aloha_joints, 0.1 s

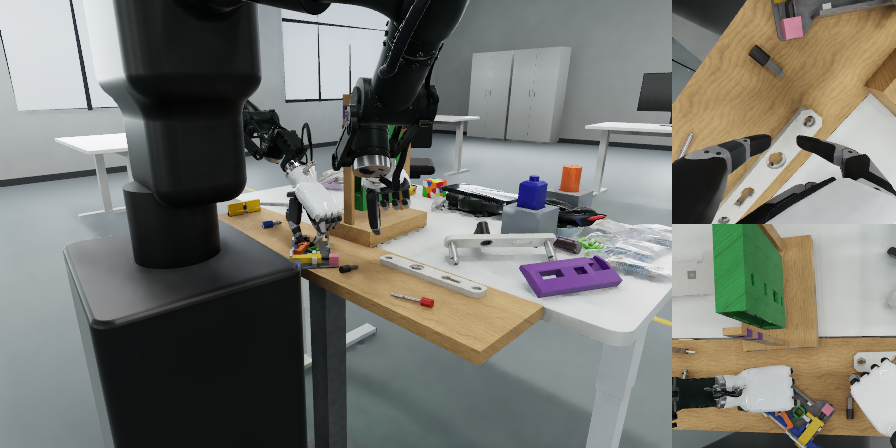R joints 40 -51 -9 109 -129 -17 -25, 284 -177 92, 13 13 -98, 67 72 18, 20, tips -3 116 203, -4 157 209, -13 120 143, -34 125 145, -52 130 146. L joints -53 15 9 -81 121 -5 -5, 229 -3 23, -28 -6 -96, 22 -98 -1, 19, tips 11 116 205, 12 156 209, 20 120 144, 41 126 145, 59 131 145. Camera -231 -769 348, 55 78 -30, 81 -58 -1
[-0.919, 0.256, 0.158, -1.422, 2.108, -0.085, -0.079, 0.18, 0.011, 0.116, 0.205, 0.012, 0.156, 0.209, 0.020, 0.120, 0.144, 0.041, 0.126, 0.145, 0.059, 0.131, 0.145, 0.703, -0.899, -0.149, 1.903, -2.256, -0.293, -0.441, 0.19, -0.003, 0.116, 0.203, -0.004, 0.157, 0.209, -0.013, 0.120, 0.143, -0.034, 0.125, 0.145, -0.052, 0.130, 0.146]

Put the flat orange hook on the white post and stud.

[-0.917, 0.254, 0.159, -1.417, 2.110, -0.082, -0.080, 0.27, 0.011, 0.114, 0.205, 0.012, 0.156, 0.209, 0.020, 0.120, 0.144, 0.041, 0.126, 0.145, 0.059, 0.131, 0.145, 0.703, -0.899, -0.149, 1.903, -2.256, -0.293, -0.441, 0.25, -0.003, 0.116, 0.203, -0.004, 0.156, 0.208, -0.013, 0.120, 0.143, -0.034, 0.125, 0.145, -0.052, 0.130, 0.146]
